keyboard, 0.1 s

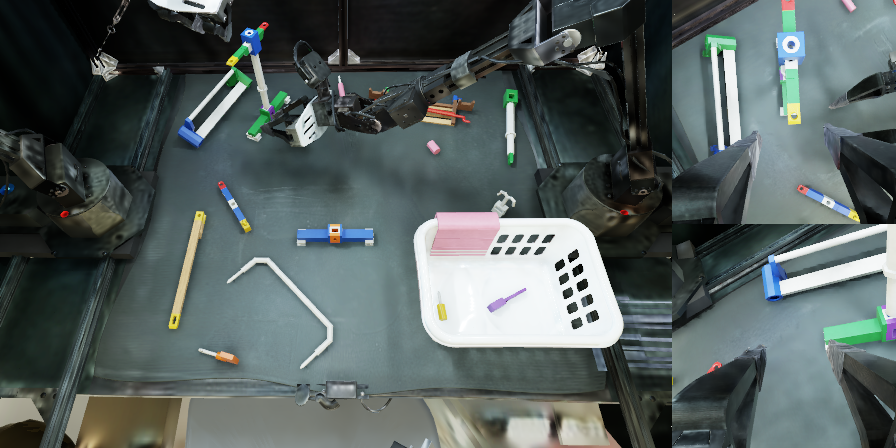R -138 579 560, -91 31 29, 38 30 87, 39. L -207 406 594, 22 87 45, 90 0 -44, 41. Camera 674, -2 87 50, 100 2 0

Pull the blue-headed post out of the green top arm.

R> d5 r5 w10 i4 e1 j1 L> x1
